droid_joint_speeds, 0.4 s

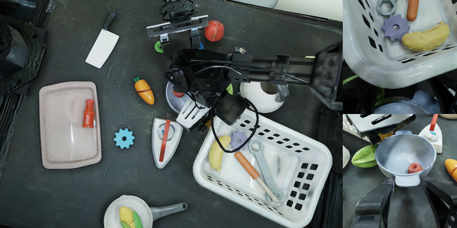R joints 33 39 3 -69 81 134, -73 -3 53, 84 40 -37, 43 -90 0, 39. L joints -2 34 -3 18 93 -163, 50 108 38, 33 53 -78, 89 -44 8, 59. Camera 171 14 753, -16 -3 -99, -23 97 1

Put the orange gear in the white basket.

[0.00, 0.00, 0.00, 0.00, 0.00, 0.00, 0.46, -0.02, 0.01, 0.00, 0.02, 0.00, 0.01, 0.09]
